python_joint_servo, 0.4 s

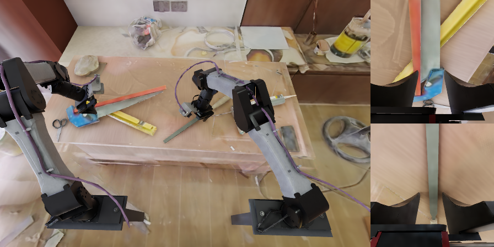R joints 27 167 138 -67 -21 -102, 433 -55 18, -25 28 -93, 79 62 -3, 52. L joints 24 139 100 -50 30 97, 436 449 92, 21 -45 -87, -95 -32 -7, 60. Camera -29 2 759, 49 2 -87, 2 -100 -1
right.servo_j([0.476, 2.907, 2.403, -1.168, -0.372, -1.777])
right.gripper.move(0.052)
left.servo_j([0.425, 2.430, 1.743, -0.876, 0.518, 1.690])
left.gripper.move(0.060)

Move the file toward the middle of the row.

right.servo_j([0.484, 2.887, 2.356, -1.126, -0.371, -1.785])
